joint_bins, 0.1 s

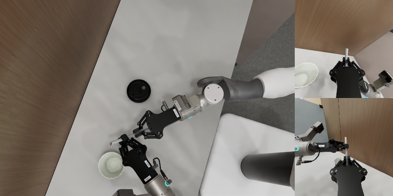R joints 23 9 -33 -84 21 4 14, 571 72 191, 71 70 10, 70 -71 0, 7. L joints -19 15 7 -96 -65 36 -3, 602 101 224, 80 -59 -5, -41 -62 67, 9. Camera 517 133 1058, 6 -19 -98, -95 -30 0

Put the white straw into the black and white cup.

128 128 128 128 128 128 128 10 128 128 128 128 128 128 128 5
